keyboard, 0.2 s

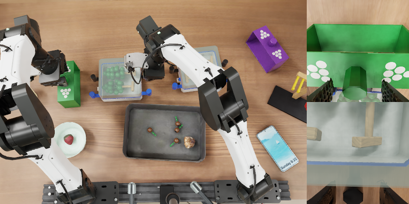R -24 860 380, -25 97 -2, -5 1 100, 43. L -304 797 339, 18 98 0, -10 1 99, 54. Camera 902, -1 95 30, 100 1 0

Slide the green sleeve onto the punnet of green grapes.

R> f1 s1 x8 L> x8
